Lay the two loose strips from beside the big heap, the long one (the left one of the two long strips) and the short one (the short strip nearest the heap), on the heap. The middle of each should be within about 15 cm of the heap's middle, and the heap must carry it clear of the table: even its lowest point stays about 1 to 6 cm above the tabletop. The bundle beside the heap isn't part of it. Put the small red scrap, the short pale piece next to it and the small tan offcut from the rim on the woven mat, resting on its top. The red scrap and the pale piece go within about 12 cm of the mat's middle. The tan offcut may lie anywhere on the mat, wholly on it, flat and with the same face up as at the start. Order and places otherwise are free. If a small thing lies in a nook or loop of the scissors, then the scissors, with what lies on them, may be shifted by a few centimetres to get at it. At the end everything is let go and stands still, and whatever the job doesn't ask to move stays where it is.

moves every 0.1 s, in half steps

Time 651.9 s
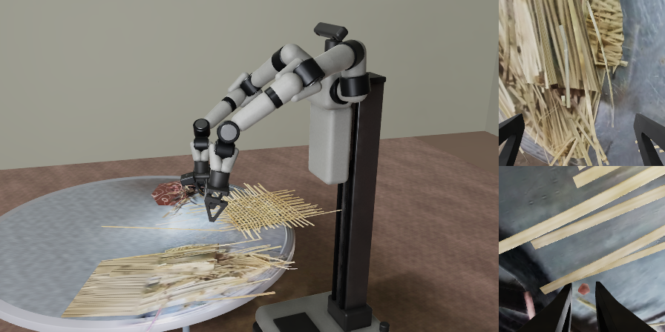C520 R459707750500600500501500400017e507609804 L477670624480598498494501600089e547571652

R501504502500502500495
R503504501500502500495
R503502501500502500495
R501502502502502499495
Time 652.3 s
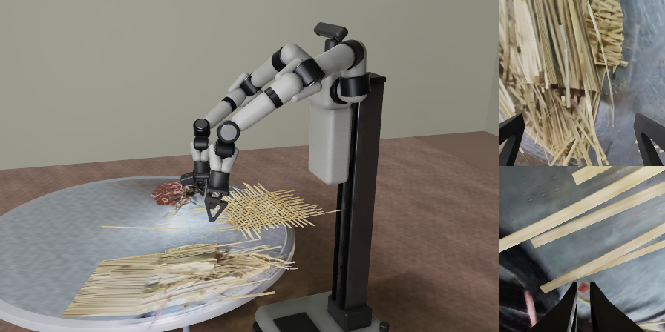C520 R458707750499600500500500400009e507609804 L477670624480598498494501600089e547571652

R503502501502500499495
R503502501500500500495
R502502499500500500495
R503502501500500500495
R500498500502500499509
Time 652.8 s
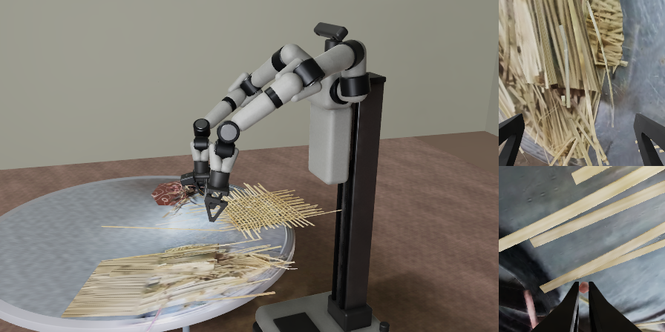C520 R458707750499600500500500400008e507609804 L477670624480598498494501600089e547571652

R498494501
R494486501
R491480500
R492466498
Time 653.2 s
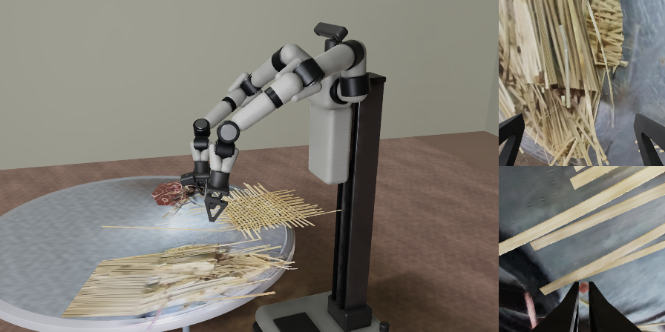C520 R459706750500600500499500400008e507608804 L477670624480598498494501600089e547571652

R494452497
R499436494
R505432493
R500452496
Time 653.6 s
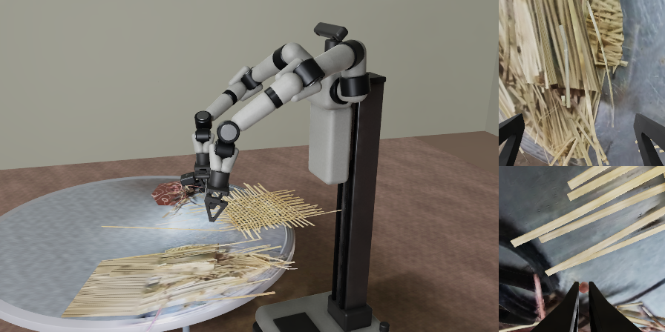C520 R462697748501600500500500400008e507603807 L477670624480598498494501600089e547571652

R491476500
R490490503
R492492502
R492490502
R492490502
R492492502
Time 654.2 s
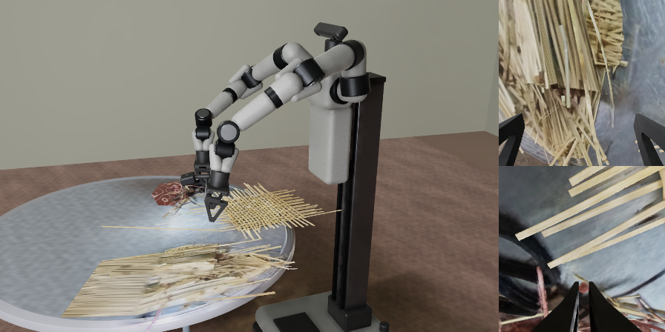C520 R461696749500600500500500400008e508602807 L477670624480598498494501600089e547571652

R494494501
R497496499
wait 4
R526500484
R552500470500498500500
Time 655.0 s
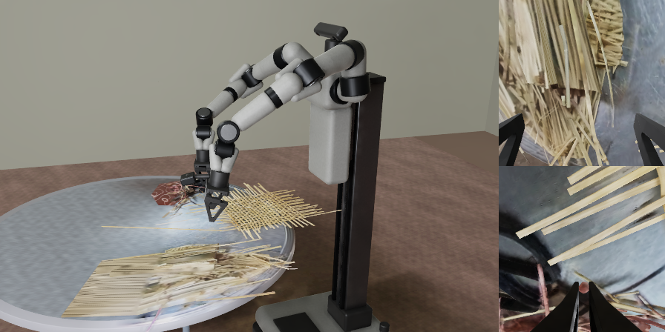C520 R463695748499600501500501400008e508601808 L477670624480598498494501600089e547571652

R551500468
R548500470
R550500471498498501500
R565502465
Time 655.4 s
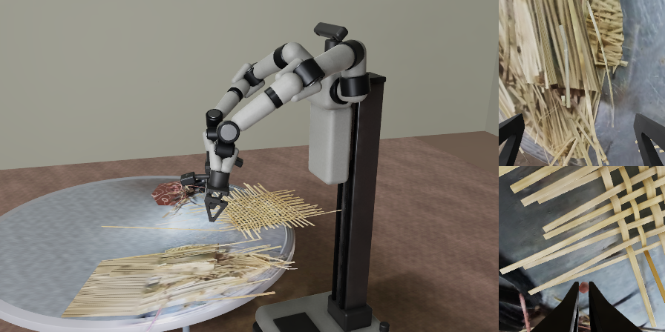C520 R473694741500600499502499400008e509600809 L477670624480598498494501600089e547571652

R563502464
R559502466501498502500
R561504470
R564506466501494497500
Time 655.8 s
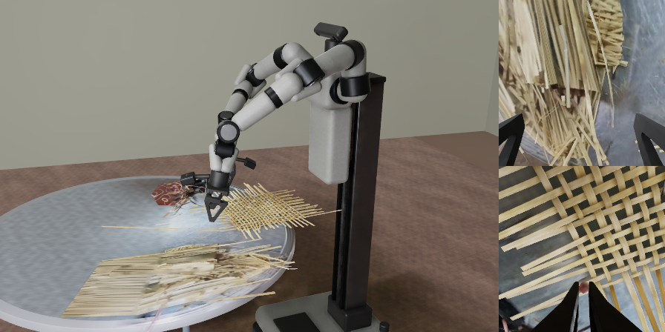C520 R484694734499600500503500400008e510601810 L477670624480598498494501600089e547571652

R561506465
R549504469
R546514471
R533522478
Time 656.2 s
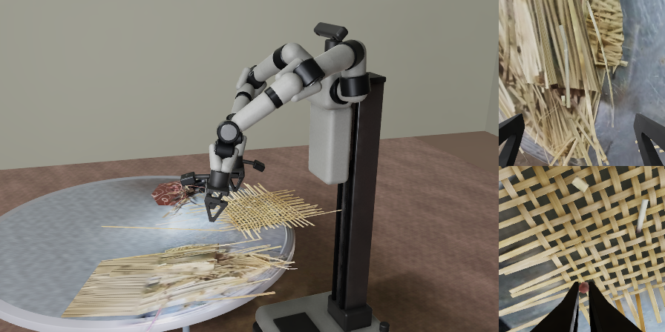C520 R492695730499600500504500400008e510604809 L477670624480598498494501600089e547571652

R538522478
R533524480
R518524486
R513524491
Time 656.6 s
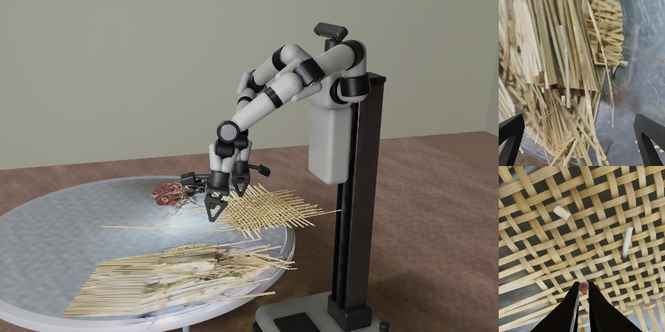C520 R497699727499600500505500400008e510608807 L477670624480598498494501600089e547571652

R510524497
R507516496
R506514494
R506516494
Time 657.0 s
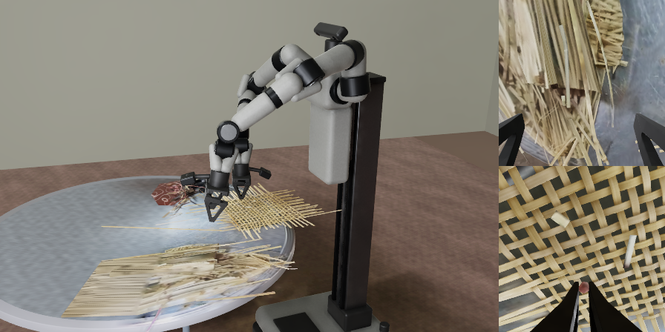C520 R497701727499600500505501400008e510609806 L477670624480598498494501600089e547571652

R505520497
R505520497
R506516494
R506510494498498501514
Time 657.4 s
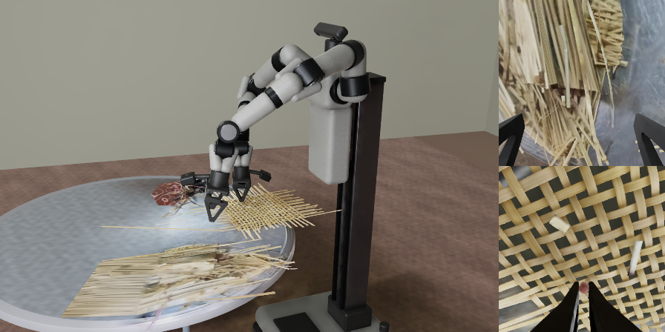C520 R497704727499600501505501400010e510611806 L477670624480598498494501600089e547571652

R506506494497498499512
R504504495497500499507
R504504495
R504506498
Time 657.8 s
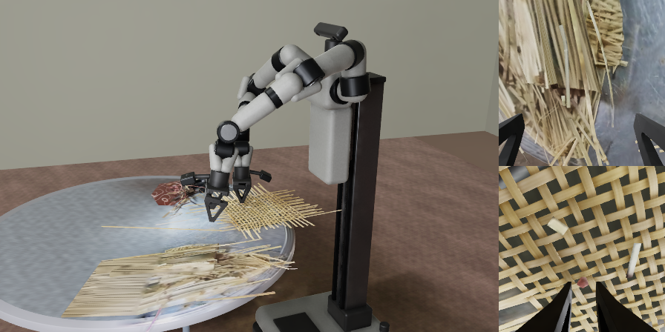C520 R498704727499600500505500400019e510611806 L477670624480598498494501600089e547571652

R504504498
hold
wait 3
R500480500
R500458500
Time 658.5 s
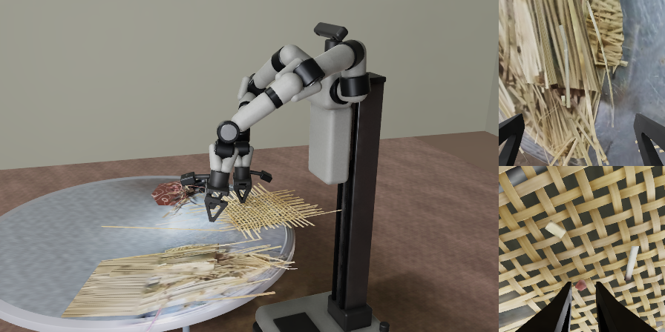C520 R499703726500600499505499400019e510610807 L477670624480598498494501600089e547571652

R499430507500500500540
R491416516501500502540
R486416530504500503540
R484420538504500503539
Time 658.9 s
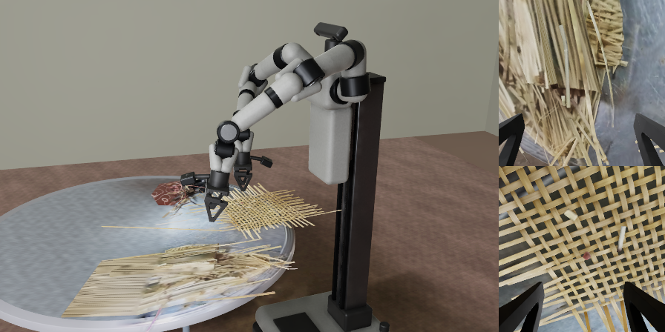C520 R498689729500600499505499400070e511600811 L477670624480598498494501600089e547571652

R483426541501500502527
R486432542501500502512
R492460527
R498482508
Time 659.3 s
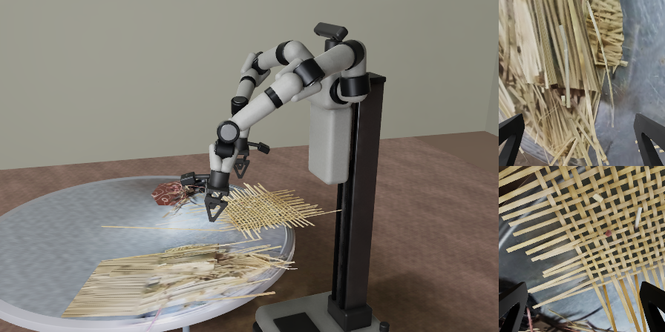C520 R496679736499600500504500400089e515590816 L477670624480598498494501600089e547571652

R501492497
R503494496
R503494496
R504494498
R503494496
R499496498
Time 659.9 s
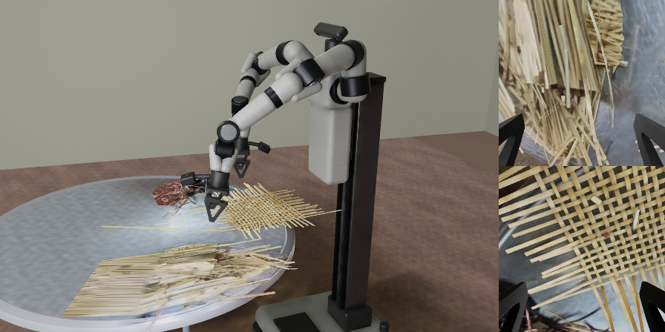C520 R496679735500600500504500400089e515590816 L477670624480598498494501600089e547571652

hold
hold
hold
hold
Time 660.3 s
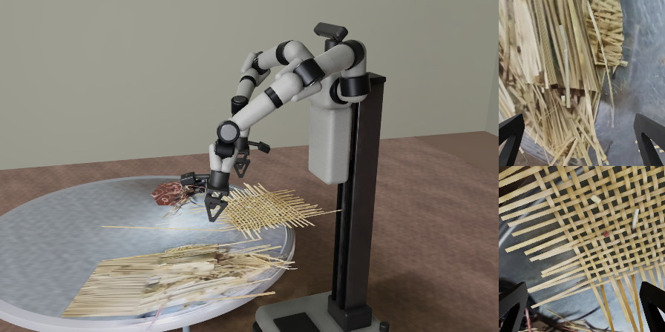C520 R496679735499600500505500400089e515590816 L477670624480598498494501600089e547571652

hold
hold
hold
hold
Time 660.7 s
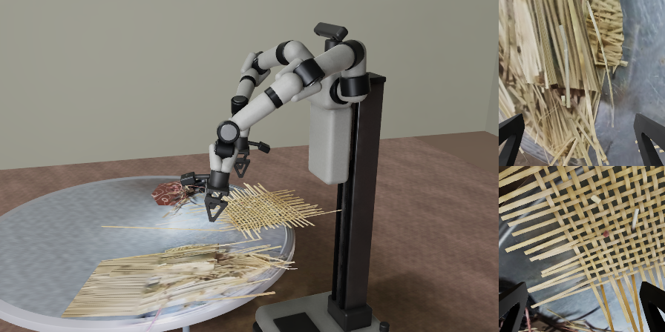C520 R496679735499600500505500400089e515590816 L477670624480598498494501600089e547571652

hold
hold
hold
hold
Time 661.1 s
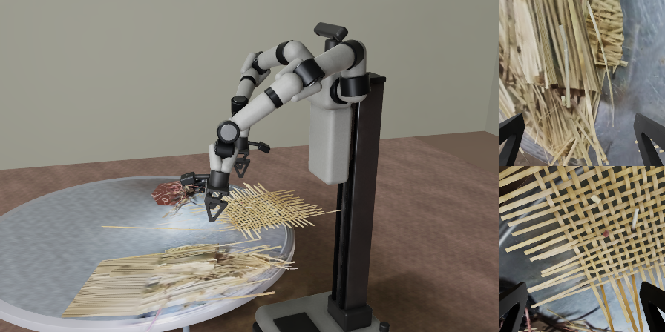C520 R496679735499600500505500400089e515590816 L477670624480598498494501600089e547571652

done
